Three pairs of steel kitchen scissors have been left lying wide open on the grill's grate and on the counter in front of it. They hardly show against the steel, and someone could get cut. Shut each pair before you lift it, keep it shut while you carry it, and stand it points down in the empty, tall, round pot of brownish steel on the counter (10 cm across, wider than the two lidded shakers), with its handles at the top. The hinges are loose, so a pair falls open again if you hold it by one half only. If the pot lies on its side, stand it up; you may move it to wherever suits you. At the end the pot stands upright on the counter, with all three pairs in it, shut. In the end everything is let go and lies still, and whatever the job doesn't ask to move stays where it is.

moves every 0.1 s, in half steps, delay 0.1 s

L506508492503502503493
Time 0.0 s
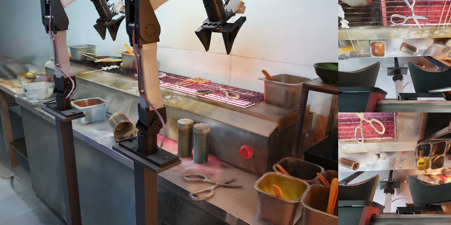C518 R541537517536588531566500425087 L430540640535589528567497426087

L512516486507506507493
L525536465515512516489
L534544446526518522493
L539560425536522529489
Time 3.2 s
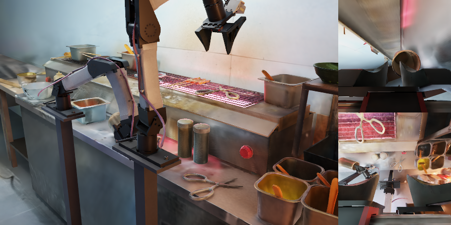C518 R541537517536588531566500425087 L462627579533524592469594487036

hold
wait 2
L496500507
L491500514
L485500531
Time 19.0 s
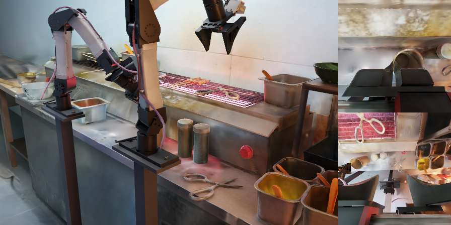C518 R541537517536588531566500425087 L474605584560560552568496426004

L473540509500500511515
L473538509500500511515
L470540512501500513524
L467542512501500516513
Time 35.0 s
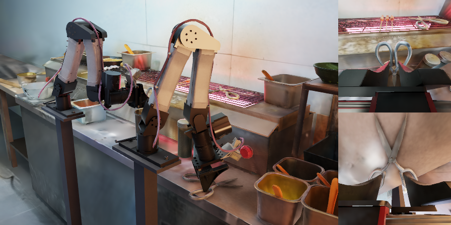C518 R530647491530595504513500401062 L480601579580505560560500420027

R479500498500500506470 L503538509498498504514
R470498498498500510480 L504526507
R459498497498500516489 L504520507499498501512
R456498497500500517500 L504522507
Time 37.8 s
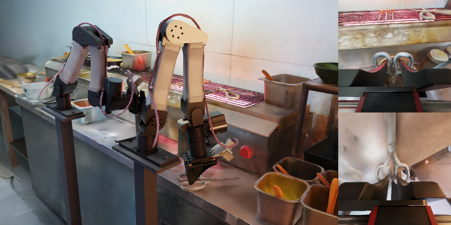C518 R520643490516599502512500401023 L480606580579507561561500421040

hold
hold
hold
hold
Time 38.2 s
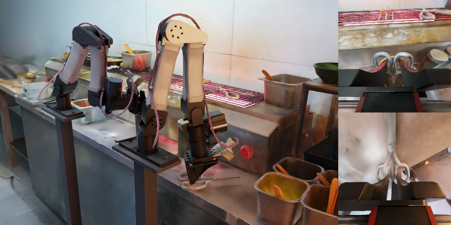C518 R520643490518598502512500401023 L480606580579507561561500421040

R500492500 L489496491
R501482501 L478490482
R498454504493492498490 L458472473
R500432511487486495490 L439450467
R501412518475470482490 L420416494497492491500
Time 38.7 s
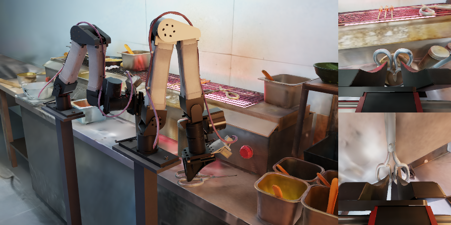C518 R516637490513599500518498402023 L476605577580509560559506420040

R505402520465460469490 L410392527496484484500
R511402520460452458490 L405388574496472482500
R517406517459450451490 L400404603499464484500
R526402522462448445490 L411434633500454492500
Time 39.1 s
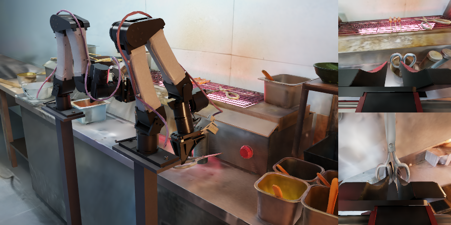C518 R510624494526596490549477416023 L463588583575505566566501425040

R530394529466444441490 L424454655503444497500
R536382546469440438490 L438474664501438499500
R537372562471436440490 L445486660500438500500
R532366577473436443490 L442496657500440503500
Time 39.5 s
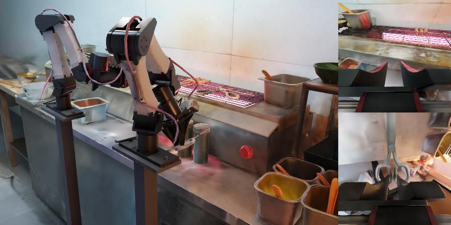C518 R510608499552585489570450449023 L453582611547504588588501453040

R525364587472434447490 L446494650497444500500
R514370597470432451490 L445490643497448497500
R504372603469430452490 L447488639497450494500
R494378607464426454490 L447488630499454496500
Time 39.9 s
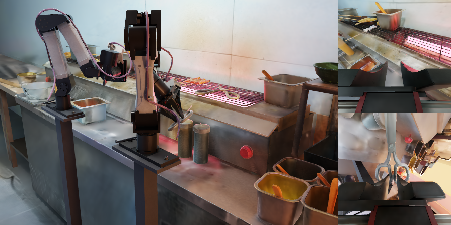C518 R509591513570572501571431488022 L441582638511505599599502488040

R487382609463424452490 L449486623499456496500
R480386607462422451490 L459486602499462496500
R475386604459420451490 L469486587499468496500
R469388601456420445490 L483490558499478496500
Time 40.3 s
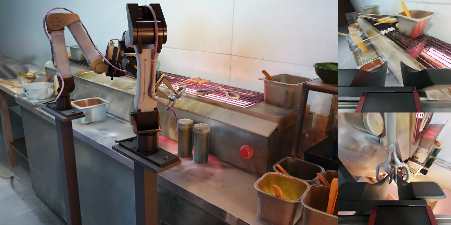C518 R503577529576561521555421529022 L431581657484507599599503516040

R463390598452420441490 L492490541500486494500
R456398596448422436490 L499492520502494493500
R451402596445424431490 L503492509502498493500
R444412600443430428490 L506494503502500493500
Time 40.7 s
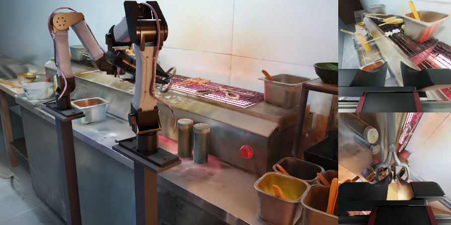C518 R496566541576552538522423560022 L430581662479508597598503521040

R438420600438434423490 L506492503503500494500
R433440604434440422490 L506490503503500494500
R428454604433444420490 L504490502
R432474603433450420490 L504492502
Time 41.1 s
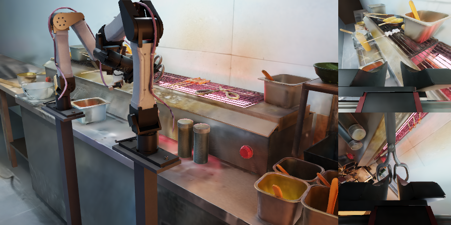C518 R484560558574543552472449581022 L430581662479508597598502521040

R435490600434454422490 L503494500
R455502586444464432490 L503494500
R470510576452472441490 L500496500
R490502553467484454490
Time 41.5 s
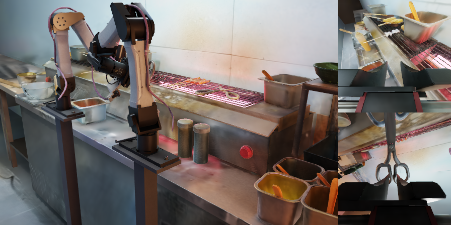C518 R475565571572538558444482581022 L430581662479508597598501521040

R506498533478492463490
R512492516488498473490
R514492506492502477490
R514494500495502480490
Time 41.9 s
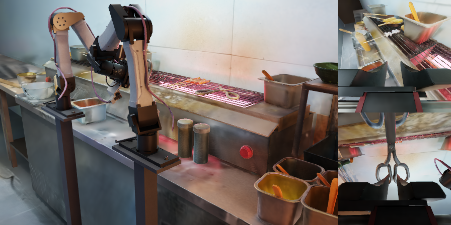C518 R473565576571537560438493578022 L430581662479508597598501521040

R514494500496504482490
R516494499498506483490
R516492499499506484490
R513494499499504487490
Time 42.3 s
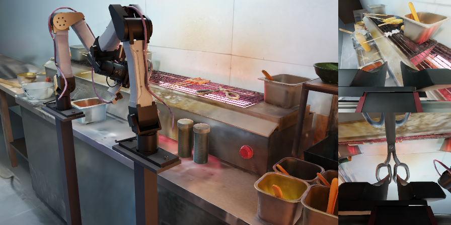C518 R474565576572536560438495578022 L430581662479508597598501521040

R507496499499502490490
R504500499499502493490
hold
hold
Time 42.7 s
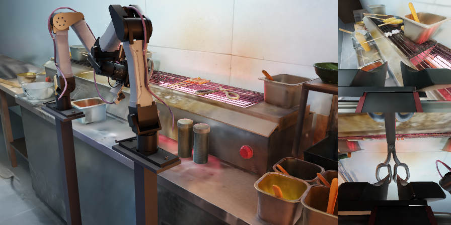C518 R475565576575532558439499579022 L430580662479507597598501521040

hold
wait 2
R501512499
R501522499498500504490
R501552501
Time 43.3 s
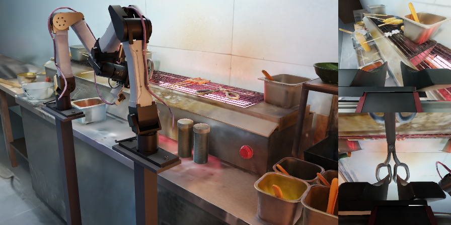C518 R475565575575532558439500579022 L430580662479507597598500521040

R501576504500500508490
R501604501494500508490
R501616501491498508490
R498616504493498510490
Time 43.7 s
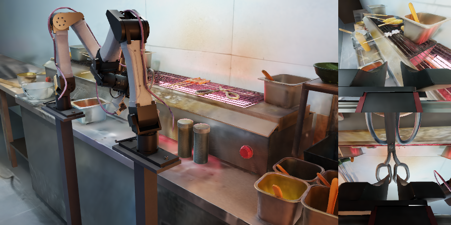C518 R476580576575533557439499579022 L430580662479507597598500521040

R497614503491498511490
R497598503493498510490
R497584503494498511490
R499560501497500511490
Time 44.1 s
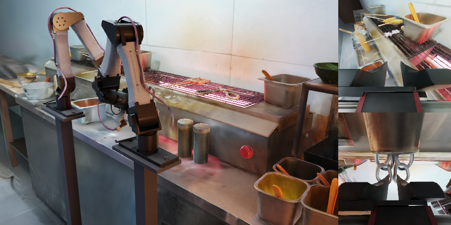C518 R476595576574537557439501579022 L430580662479507597598500521040

R497542503498500510490
R496526501501500507514
R496516501501500507510
R496510501501500507518
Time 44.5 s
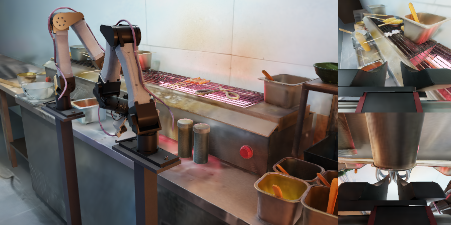C518 R476601576573539556439502579028 L430580662479507597598500521040

R497508503503500506509
R497508503503500506506
R497508503503500506500
R497508500
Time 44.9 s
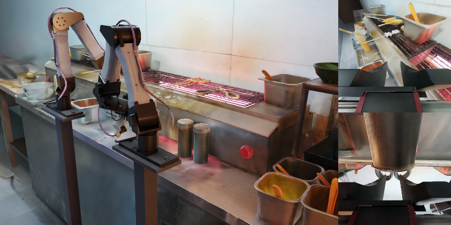C518 R476601576573539556439500579041 L430580662479507597598501521040

R497506500
R497506500
R497504500
R499504501
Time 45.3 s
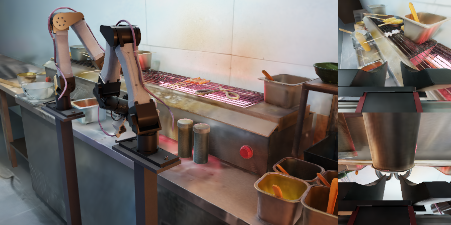C518 R476602576573540556439499579041 L430580662479507597598501521040

hold
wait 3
R490498493
R482496487
R467486474503500503500
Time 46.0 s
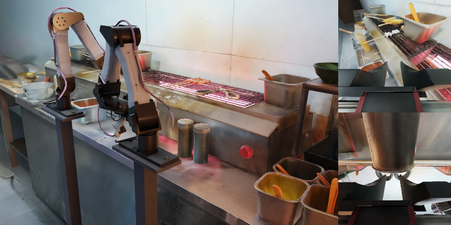C518 R476602575573540555440500580041 L430580662479507597598501521040

R447476467507502507500
R454442463530514529500
R468414469555526550500
R502398476570544568500
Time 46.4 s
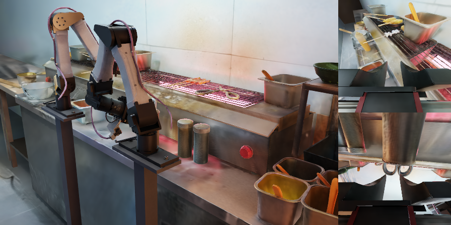C518 R472599566574543551442502582041 L430580662479507597598501521040

R523388484578554580500
R550404497576566583500
R571422505567572580500
R586442515559576577513
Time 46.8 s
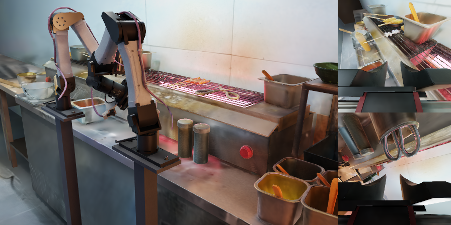C518 R480585564573552544477459588041 L430580662479507597598501521040

R590452519553574574513
R597456527550572571515
R600458530549572566509
R598460531551570565513
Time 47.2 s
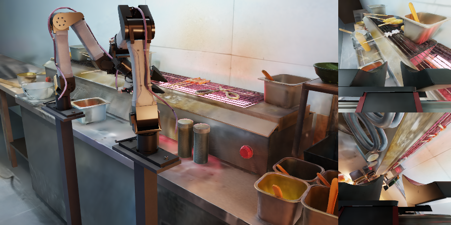C518 R499580567569568526530441575061 L430580662479507597598501521040

R595464534552568564509
R594474535551566562513
R592482536551566562509
R589490539551566562513
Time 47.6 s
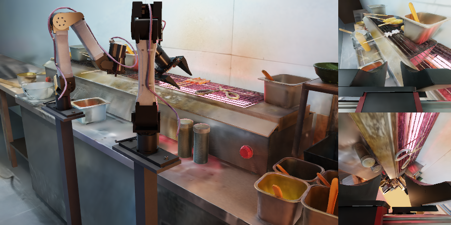C518 R520575571556581519572441538077 L430580662479507597598501521040

R587490539552566564509
R584488542555566564506
R582486543558564564500
R578492542558562561500
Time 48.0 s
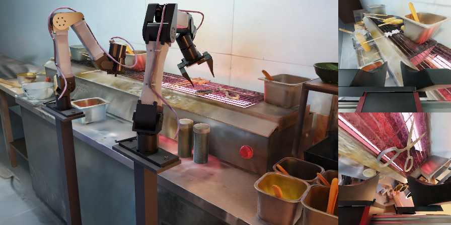C518 R537575574541589520591458498086 L430580662479507597598501521040

R573496539555558558500
R551512534545546551500
R535526531540536542500
R512524527529520528500
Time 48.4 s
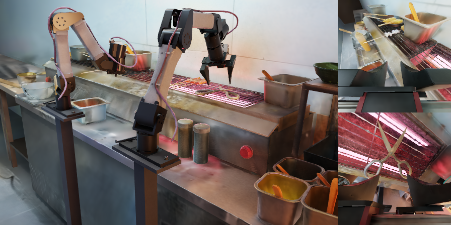C518 R554580576525592530590489458086 L430580662479507597598501521040

R492518524521508519500
R481514515510500513500
R483506508507500510500
R488496508506500506500
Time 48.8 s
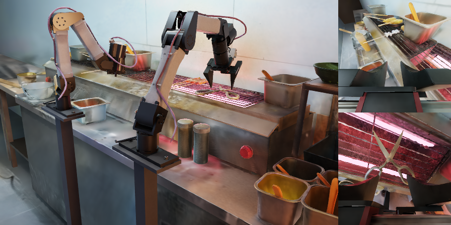C518 R555583578522591535588497453086 L430580662479507597598501521040

R490496507504498504500
R491496505
R491496505
R493496504
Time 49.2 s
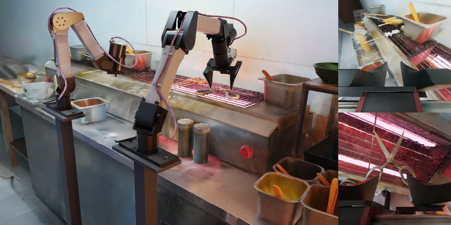C518 R554583578521591536588498453086 L430580662479507597598501521040

R494496503
R496496501
R499496501
R500494500
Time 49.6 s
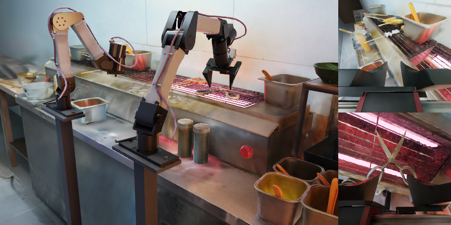C518 R554583579519591537589500454086 L430580662479507597598501521040

R500494500
R500494500
R500494500
R500494500
R500494500
R500494500
R498506504
R497518508501502499500
R494524506
R491524503
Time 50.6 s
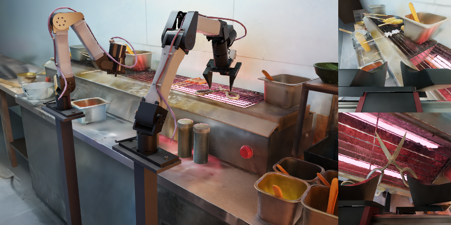C518 R554585579520591538589500454086 L430580662479507597598501521040

R496516501
R499512501
R499506501
hold
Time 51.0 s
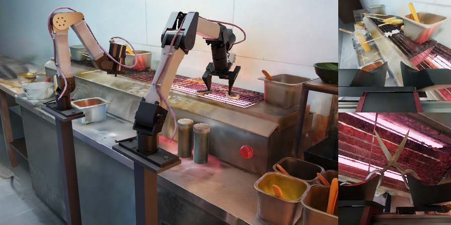C518 R553588580519591537588500453086 L430580662479507597598501521040

hold
hold
R497498497497502500482
R496498496497502500482
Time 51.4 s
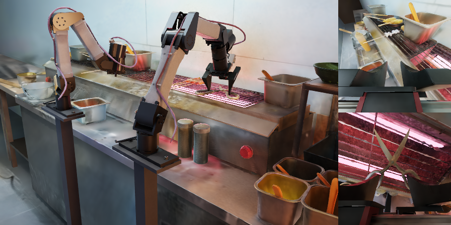C518 R553588580519591537588500453080 L430580662479507597598501521040

R495498491496500501471
R493498487494500503481
R487498474491500505470
R483498467490500507480
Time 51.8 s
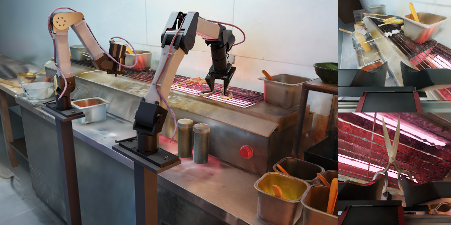C518 R552589578518592535588501453043 L430580662479507597598501521040

R485498467493500504489
R488496473
R491500476
R498504486
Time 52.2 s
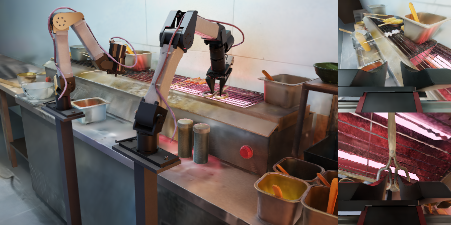C518 R549589575516593532588501453032 L430580662479507597598501521040

R503500492497500500468
R503500492497500500468
R503498492499500501477
R503498492499500501477
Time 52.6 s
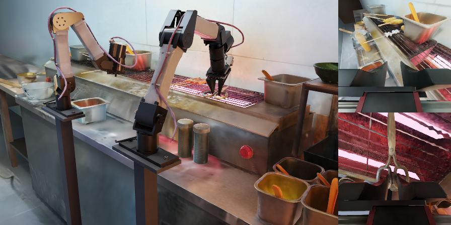C518 R549589575516593533588501453024 L430580662479507597598501521040

R502490493499500501477
R500482494
R501470499
R504458502
R510460510506500494490
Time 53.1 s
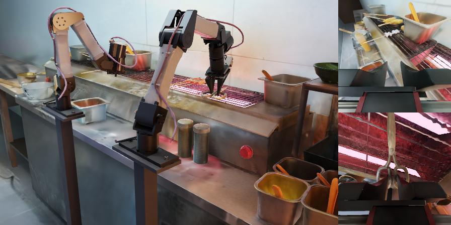C518 R547588572513595528588502453024 L430580662479507597598501521040

R515464516509500492490
R515472516507500493490
R517472515507500493490
R517472515507500493490
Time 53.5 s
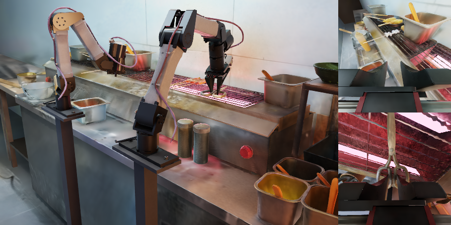C518 R547587572513595529588502453024 L430580662479507597598501521040

R515474513507500493490
R512480510506500494490
R508488506
R504492504
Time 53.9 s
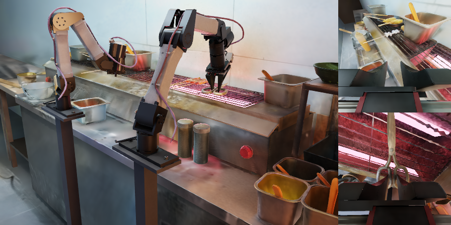C518 R549584574515594531588501453024 L430580662479507597598501521040

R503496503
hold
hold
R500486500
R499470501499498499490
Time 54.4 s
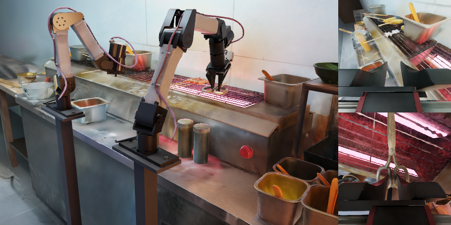C518 R549583574516594532588501453024 L430580662479507597598501521040

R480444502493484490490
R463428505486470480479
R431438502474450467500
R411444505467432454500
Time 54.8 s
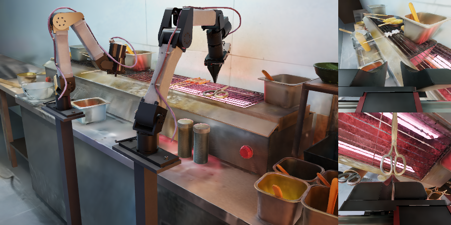C518 R546574573518594529592495460000 L430580662479507597598501521040

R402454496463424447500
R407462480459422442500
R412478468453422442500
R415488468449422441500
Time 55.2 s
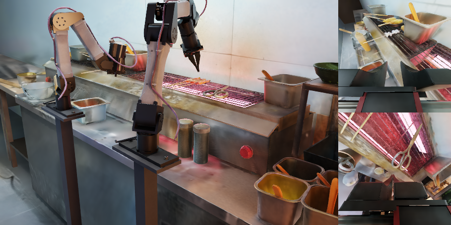C518 R525563576533591527593464508000 L430580662479507597598501521040

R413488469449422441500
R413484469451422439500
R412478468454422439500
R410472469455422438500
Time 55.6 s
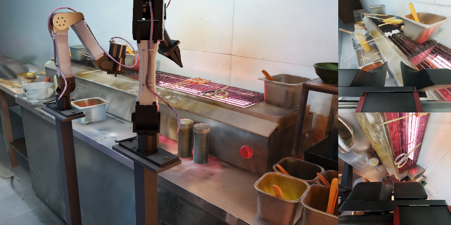C518 R506559574546584527565447554000 L430580662479507597598501521040

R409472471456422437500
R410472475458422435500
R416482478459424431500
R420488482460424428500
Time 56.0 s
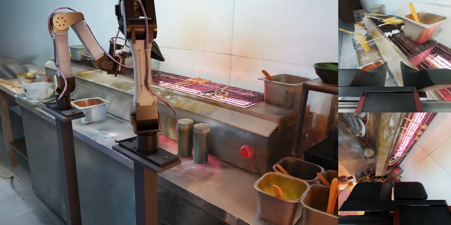C518 R490554571555576535525445580000 L430580662479507597598501521040

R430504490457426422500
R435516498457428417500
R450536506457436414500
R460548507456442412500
